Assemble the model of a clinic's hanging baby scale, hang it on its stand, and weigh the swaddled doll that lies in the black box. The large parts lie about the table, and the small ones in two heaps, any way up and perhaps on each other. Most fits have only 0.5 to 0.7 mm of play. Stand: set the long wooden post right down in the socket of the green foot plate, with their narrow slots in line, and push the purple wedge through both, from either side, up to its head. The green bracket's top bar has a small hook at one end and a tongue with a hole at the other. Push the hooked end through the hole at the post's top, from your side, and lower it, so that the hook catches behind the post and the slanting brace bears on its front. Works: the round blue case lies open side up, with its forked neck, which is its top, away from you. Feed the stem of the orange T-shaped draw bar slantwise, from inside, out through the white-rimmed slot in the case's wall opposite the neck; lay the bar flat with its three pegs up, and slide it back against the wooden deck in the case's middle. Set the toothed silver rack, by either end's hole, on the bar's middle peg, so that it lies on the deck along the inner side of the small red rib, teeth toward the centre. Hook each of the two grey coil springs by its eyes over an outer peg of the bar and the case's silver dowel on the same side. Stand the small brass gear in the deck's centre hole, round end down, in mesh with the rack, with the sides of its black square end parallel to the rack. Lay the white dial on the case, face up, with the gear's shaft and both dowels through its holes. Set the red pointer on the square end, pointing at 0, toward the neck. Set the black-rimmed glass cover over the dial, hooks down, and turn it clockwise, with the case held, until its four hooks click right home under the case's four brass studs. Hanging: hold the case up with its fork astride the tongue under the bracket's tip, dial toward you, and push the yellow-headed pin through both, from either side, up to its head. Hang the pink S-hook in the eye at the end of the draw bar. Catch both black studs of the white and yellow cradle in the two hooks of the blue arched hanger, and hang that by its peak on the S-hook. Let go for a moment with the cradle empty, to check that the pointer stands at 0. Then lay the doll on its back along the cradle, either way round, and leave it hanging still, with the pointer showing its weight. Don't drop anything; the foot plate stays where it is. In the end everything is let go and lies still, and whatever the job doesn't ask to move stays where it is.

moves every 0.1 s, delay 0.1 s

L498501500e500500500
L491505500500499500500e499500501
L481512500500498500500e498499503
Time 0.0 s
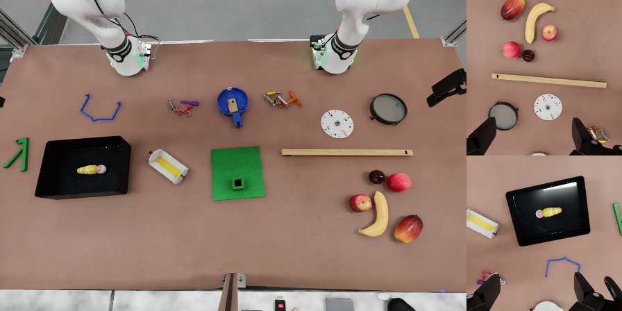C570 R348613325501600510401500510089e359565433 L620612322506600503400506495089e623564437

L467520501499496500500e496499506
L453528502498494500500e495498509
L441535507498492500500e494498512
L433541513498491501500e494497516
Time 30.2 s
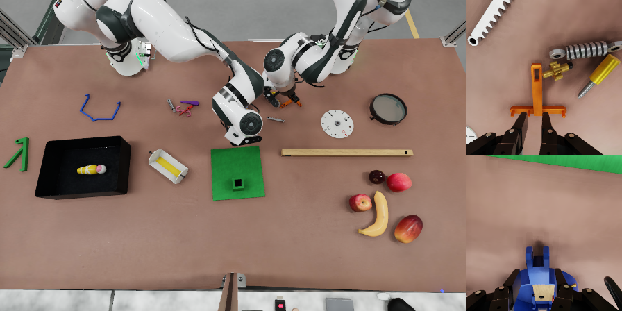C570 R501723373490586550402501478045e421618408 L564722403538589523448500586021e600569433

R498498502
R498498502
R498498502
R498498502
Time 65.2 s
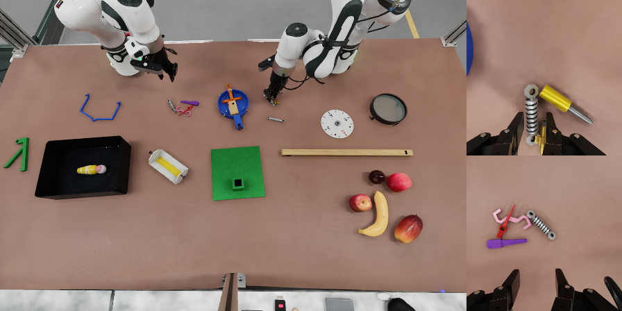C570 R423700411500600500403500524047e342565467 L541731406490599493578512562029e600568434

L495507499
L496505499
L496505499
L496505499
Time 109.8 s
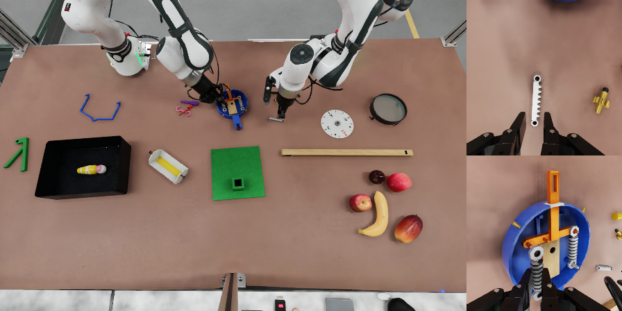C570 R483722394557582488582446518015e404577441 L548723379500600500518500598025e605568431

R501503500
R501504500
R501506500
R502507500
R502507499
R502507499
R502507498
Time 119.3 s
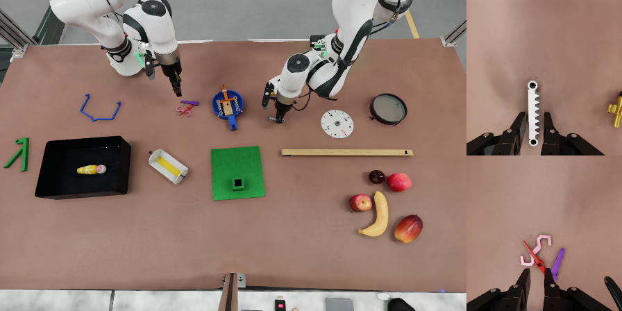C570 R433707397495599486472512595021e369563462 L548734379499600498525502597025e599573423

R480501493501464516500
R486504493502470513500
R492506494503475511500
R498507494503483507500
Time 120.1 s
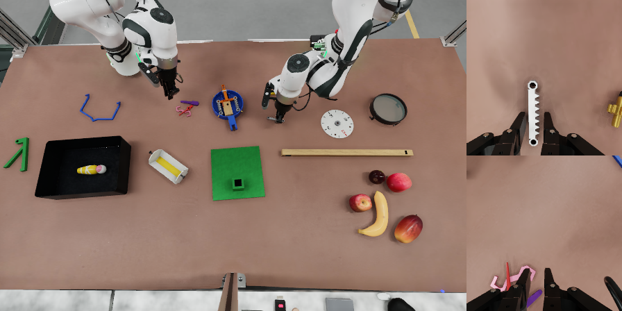C570 R422712397479596483433498574021e371563458 L548734379499600498525502597025e599573423

R514494492500497498500
R514493492500497498500
R514493492500497498500
R513494493
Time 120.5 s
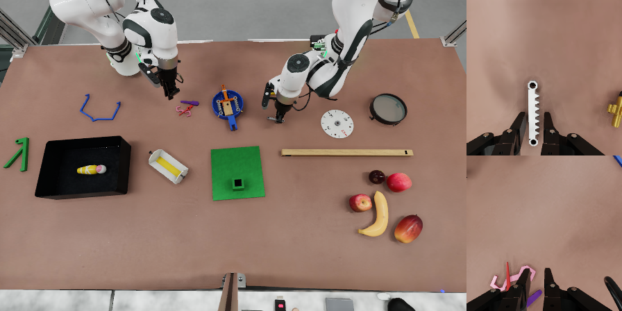C570 R422712396479596483432498573021e371563458 L548734379499600498525502597025e599573423

R509497496
R504499499
R501501501
R500501502
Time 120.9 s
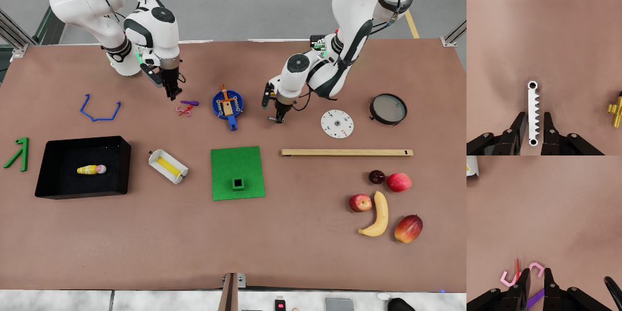C570 R425711395481596482430499572021e371563457 L548734379499600498525502597025e599573423

R499501502
hold
hold
hold
L500499500500500500476
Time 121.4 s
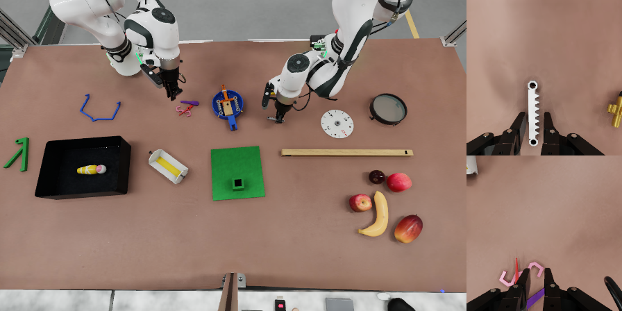C570 R425711395481596482430499572021e371563457 L548734379499600498525502597025e599573423

L500499500500500500476
L500499500500500500478
L501500500500500500488
L501500500500500500488
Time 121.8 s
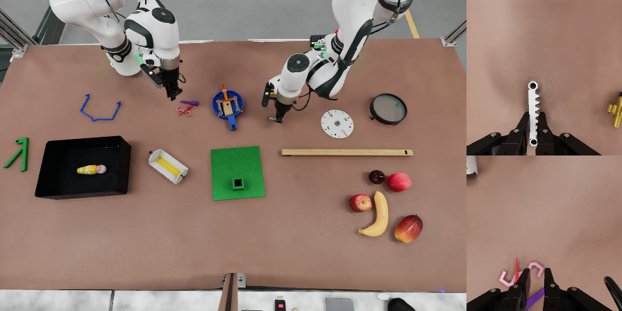C570 R425711395481597482430499572021e371563457 L548734379499600498525502597012e600573423

L501500500500500500488
hold
hold
hold
hold
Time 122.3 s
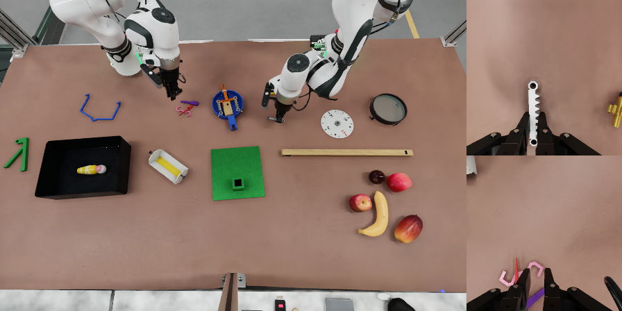C570 R425711395481597483431499572021e371563457 L548734378499600498525502597012e600573423

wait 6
L500497500
L500494500
L498485501500502500490
L495476502500504500490
L485462505500510499490
L476450507500515499490
L457446512501524499490
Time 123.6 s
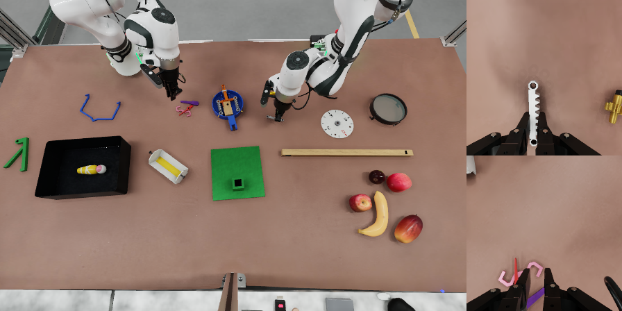C570 R425711395481597483431499572021e371563457 L546730379499600497530503595012e601571425

L443446517501530499490
L428458522502535499490
L417471525503538499490
L410489528504539499490
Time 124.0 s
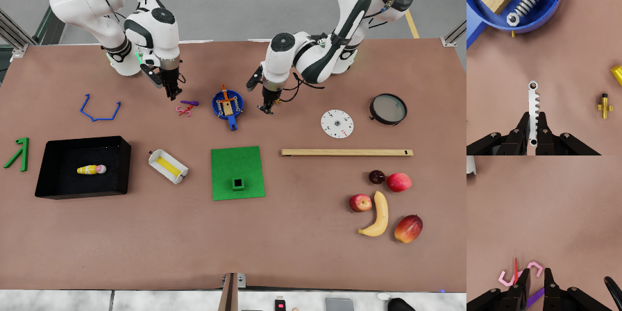C570 R425711395481597483431499572021e371563457 L530715381500600495558504582012e602569432

L406503528505540498490
L412520524505539498490
L418531519505537498490
L435535514505531498490
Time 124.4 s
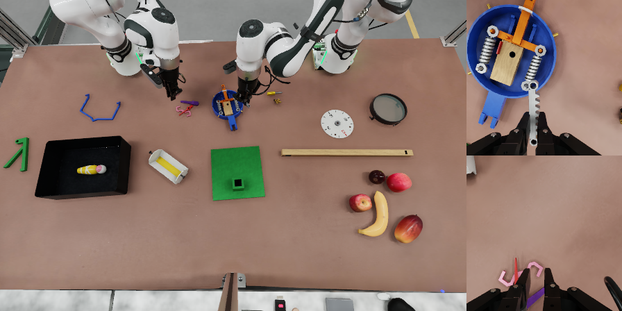C570 R425711395481597483431499572021e371563457 L506712389499600496585503553012e594573428

L450534510504525498490
L467526507503516498490
L479518505502510498490
L488509504501506498490
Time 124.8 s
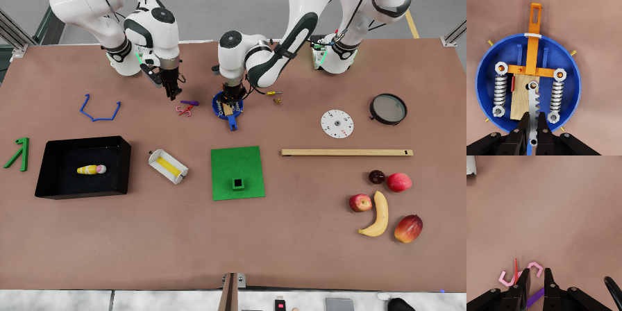C570 R425711395481597483431499572021e371563457 L493722391499600499595501532012e585582420

L492503504501504498490
L494500504501503498490
L495500505501503498490
L495500506
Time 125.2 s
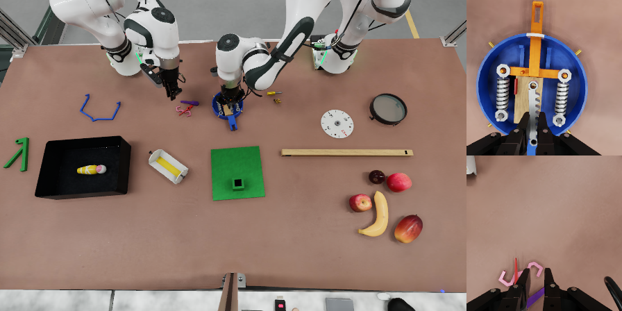C570 R425711395481597483431499572021e371563457 L492723391499600500595501530012e583583419

L495501506
L495501506
L495502504
L497502502
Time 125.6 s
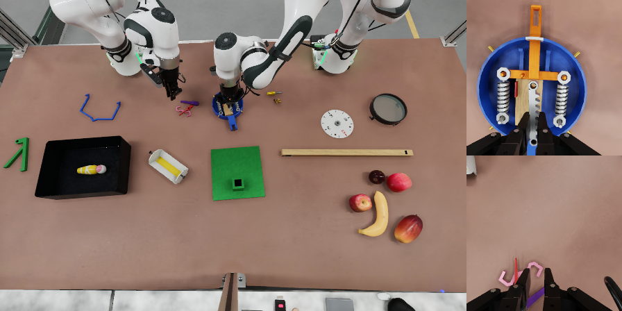C570 R425711395481597483430499572021e371563457 L491722392500600500596500528012e583584419

L499502500
hold
hold
hold
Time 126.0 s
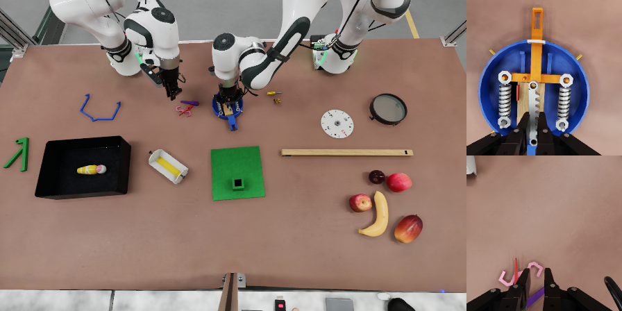C570 R425711395481597483430499572021e371563457 L490723392501600500596499527012e582585419

hold
hold
hold
hold
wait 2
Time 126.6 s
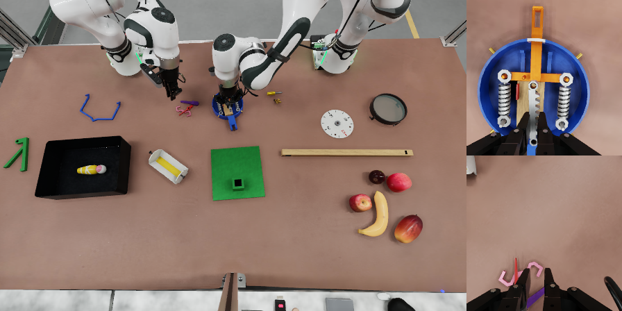C570 R425711395481597483430499572021e371563457 L491723392501600501596499527012e582585418

hold
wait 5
L501496500
L501493500
L499489500
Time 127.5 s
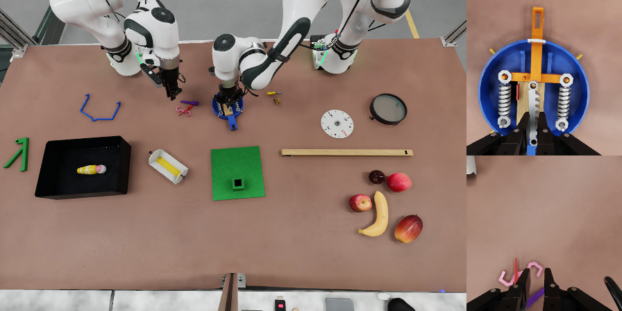C570 R425711395481597483431499572021e371563457 L490723392501600501596499528012e582584419

L497486501
L495489501500499500490
L493493502
L491502503
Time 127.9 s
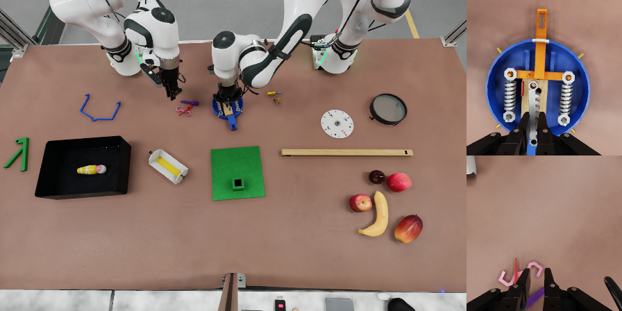C570 R425711395481597483431499572021e371563457 L489720391500600500596500528012e582583419

L490509504501498499490
L491513505
L492516504
L493515504
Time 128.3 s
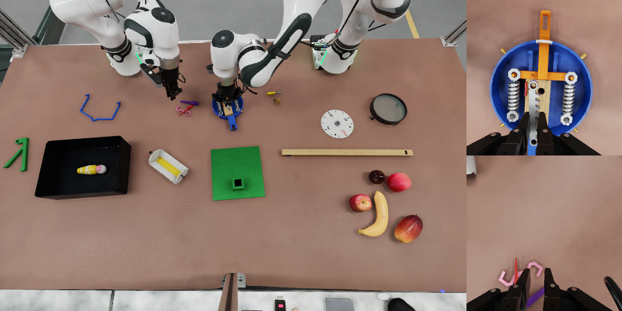C570 R425711395481597483431499572021e371563457 L488720392499600500596500528012e582584419

L493513502
L493510501
L493508501
L494507501
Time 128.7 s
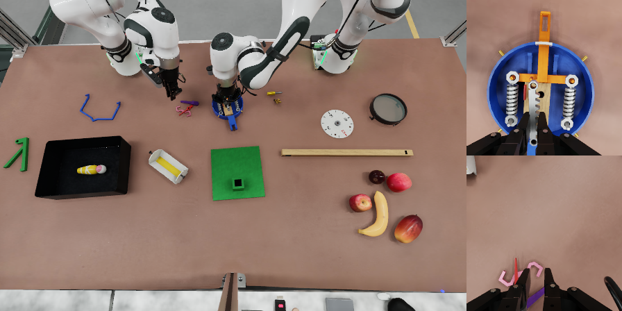C570 R425711395481597483431499572021e371563457 L488722392500600501596500528012e581585419

L494507501
L495507501
L496506500
L498504499
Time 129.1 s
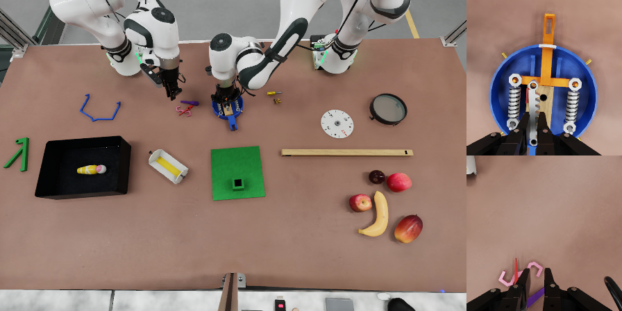C570 R425711395481597483431499572021e371563457 L487723393500600502596500529012e580586418

L500501497
L501499497
L502498497
L502498498
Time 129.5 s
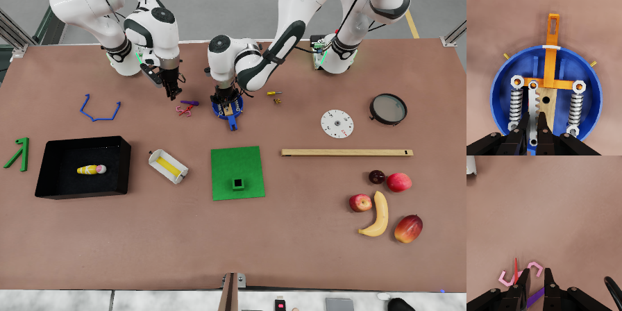C570 R425711395481597483431499572021e371563457 L486724393500600502595499530012e579587418

L502498499
L502498500
L502498500
L502498500
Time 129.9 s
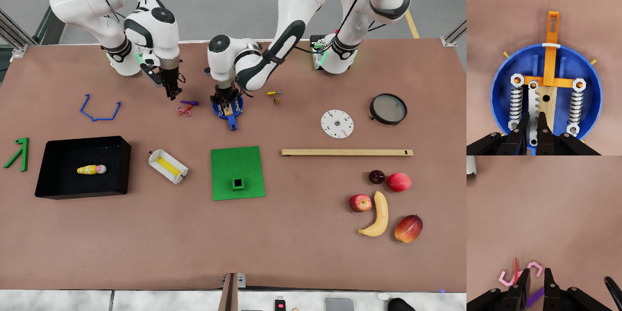C570 R425711395481597483431499572021e371563457 L486724392500600501596499530012e579587418

L502498500
L502498500
L502498500
L502498500
L502498500
L502498501
L502498501
L502499501
L502500501
L502500501
L502501501
hold
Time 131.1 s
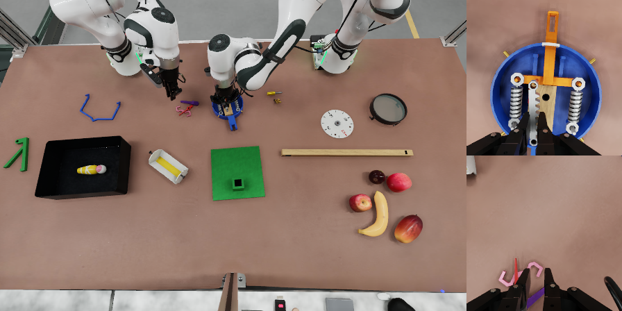C570 R425711395481597483431499572021e371563457 L487723392500600501596499530012e580587418

hold
hold
hold
hold
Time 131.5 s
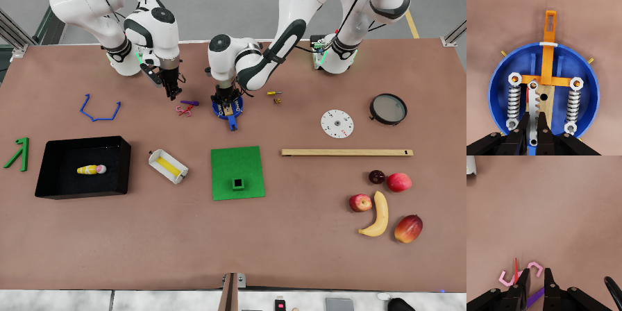C570 R425711395481597483431499572021e371563457 L487724392501600501596499530012e580586418

L498500501
L498501501
L498502501
L498505500
L499507500500501501490
L498508500
L498509500
L497510499
L497510499
L496511498
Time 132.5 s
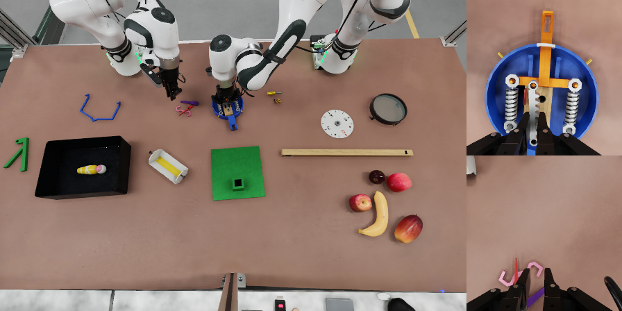C570 R425711395481597483431499572021e371563457 L488724393501600501596499529012e580586418

L496511498
L495510498
L495510498
L495509497
L495509497
L495509497
L495509498
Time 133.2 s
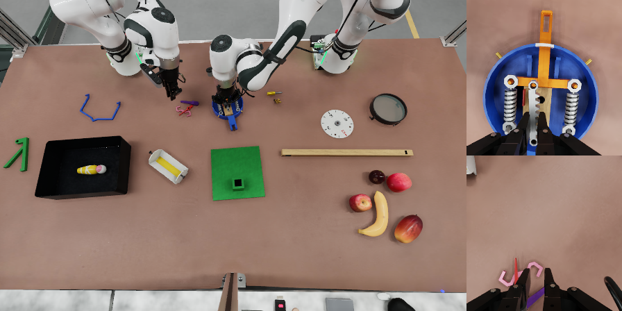C570 R425711395481597483431499572021e371563457 L488725393500600501596499529012e580587418

L495507498
L495504498
L496502498
L497502499
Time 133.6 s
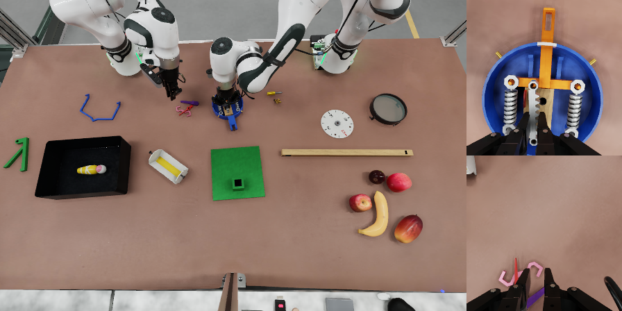C570 R425711395481597483431499572021e371563457 L487727393500600501596500529012e579588417

L498501500
hold
L499497500
L500497500
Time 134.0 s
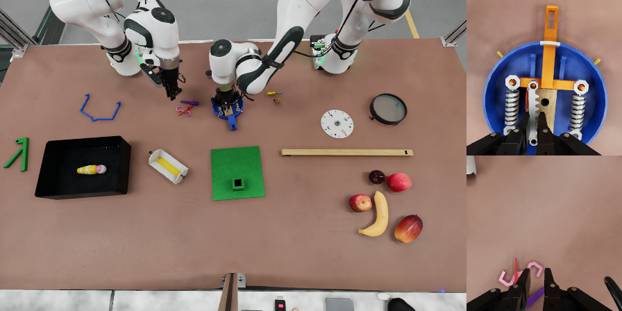C570 R425711395481597483431499572021e371563457 L487728392500600501596500529012e578589416

L501497501
L501497501
L502497500
L502497500
L502498500
L502498500
L502498500
L502498500
L502498500
L502498500
L502498500
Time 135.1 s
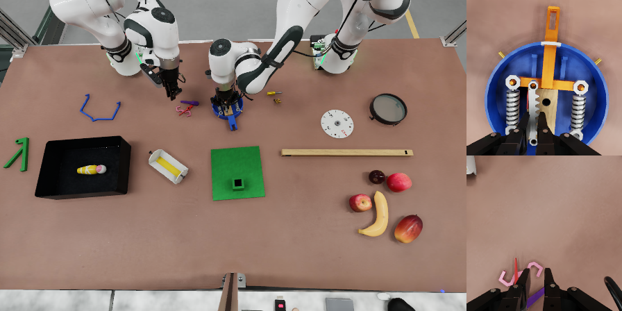C570 R425711395481597483431499572021e371563457 L486728392500600501596500529012e578589416

L502499500
L502500501
L502500501
L502501501
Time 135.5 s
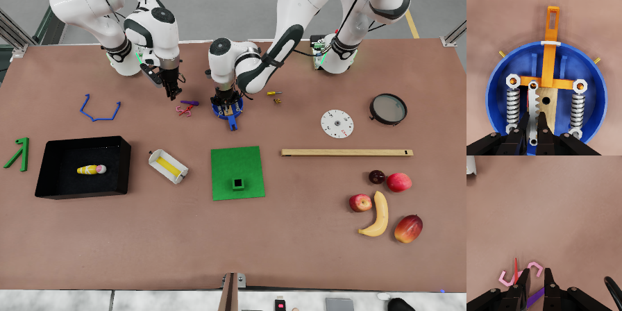C570 R425711395481597483431499572021e371563457 L486727392500600501596500529012e578588417

hold
L501501501499500499490
hold
L500502501498499499490
L500502500
L500503500498501500490
L499504500
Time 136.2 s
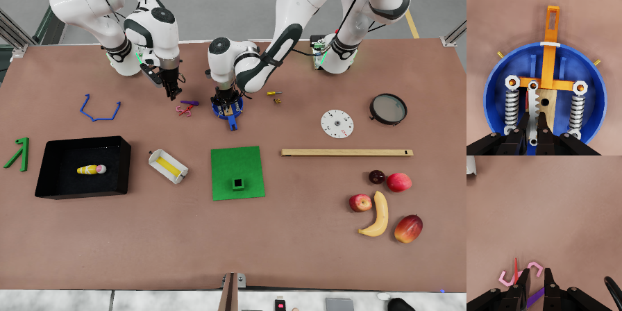C570 R425711395481597483431499572021e371563457 L487728393501600500596499530012e578588417

L498504499500504500490
L497505499500505500490
L497505499500505500490
L496506499500506500490
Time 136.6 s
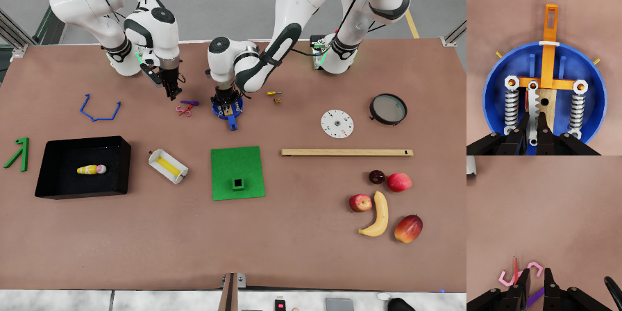C570 R425711395481597483431499572021e371563457 L487728392501600499596499528012e578588418

L496506500501505500490
L496506500501504500490
L497506499501504500490
L497506499501504500490
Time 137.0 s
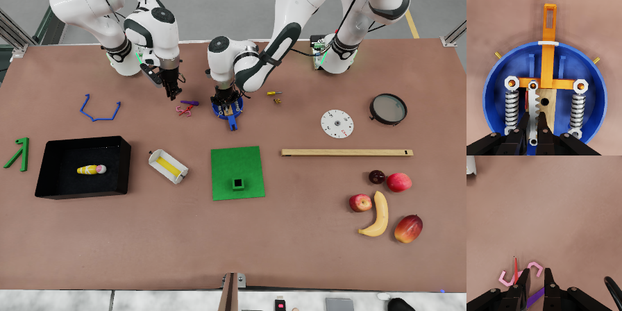C570 R425711395481597483431499572021e371563457 L487728392501600498596499527012e577588418

L496506499501503500490
L496506499
L496505499
L496503499
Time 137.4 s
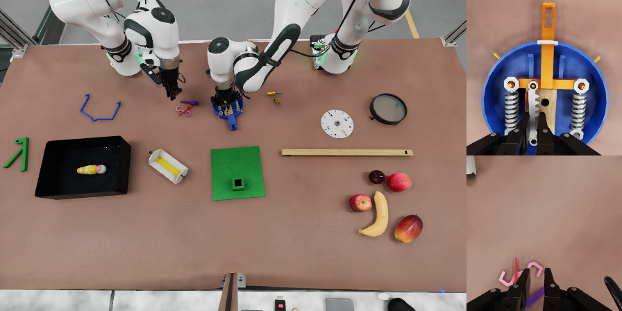C570 R425711395481597483431499572021e371563457 L487729393502600498597499524012e577589417

L497501499
L498500499
hold
hold
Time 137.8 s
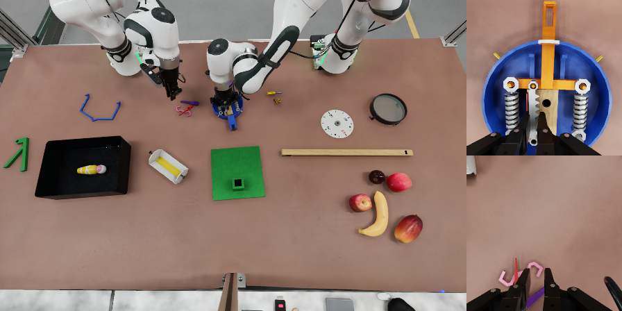C570 R425711395481597483431499572021e371563457 L486729392501600499597499524012e577590417

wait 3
L500500500500500501514
L500500500500500501510
L500500501500500501510
hold
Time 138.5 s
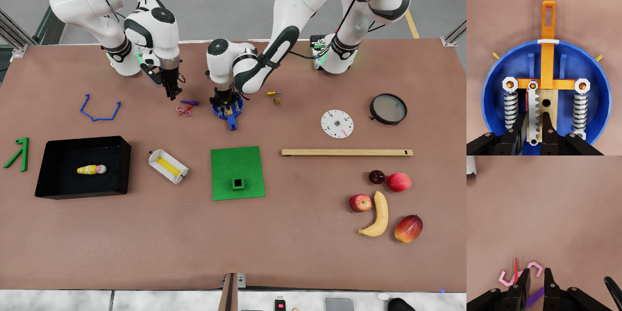C570 R425711395481597483431499572021e371563457 L486729392502600499597499523022e577590417

hold
hold
hold
hold
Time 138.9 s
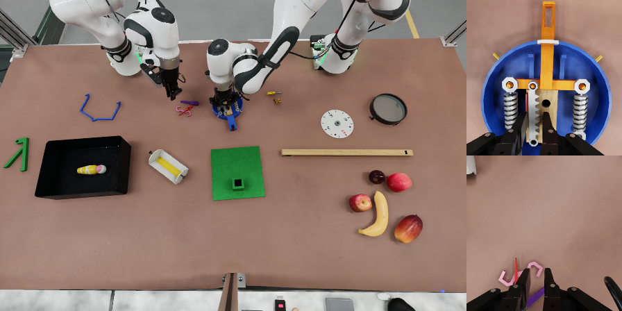C570 R425711395481597483431499572021e371563457 L485729392501600499597499523022e577590416

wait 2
L501499501
L502498501
L502494501
L502490501
L505479501499499499500
